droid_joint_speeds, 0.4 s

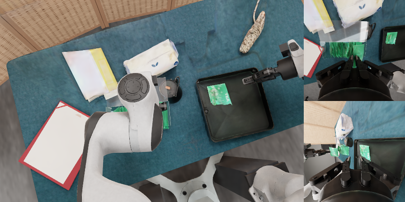R joints 2 10 -31 -141 58 106 -108, 404 -274 145, 9 82 -56, -7 -56 -83, 30. L joints -44 -14 30 -148 2 135 -49, 406 123 198, -4 -8 -100, -22 -97 9, 7. Camera 284 155 1022, 19 -6 -98, -32 -95 0

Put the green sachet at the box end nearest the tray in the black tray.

[0.00, 0.00, 0.00, 0.00, 0.00, 0.00, 0.00, 0.65, 0.03, 0.01, -0.04, 0.00, -0.01, 0.00, 0.01, 1.00]
